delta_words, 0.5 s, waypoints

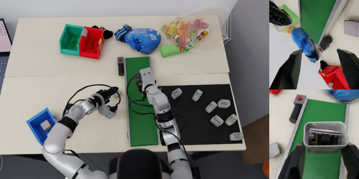R 30 884 420, -25 62 74, 95 2 31, 46. L -103 874 356, 54 57 62, -62 77 -17, 51. Camera 1008, -1 92 39, 100 1 0

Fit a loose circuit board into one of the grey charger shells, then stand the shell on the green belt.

R right 17 down 41 away 25 tipaway 2 cw 15 tipright 1 close 15 L left 19 down 23 away 16 tipnear 18 ccw 49 tipright 23 close 1
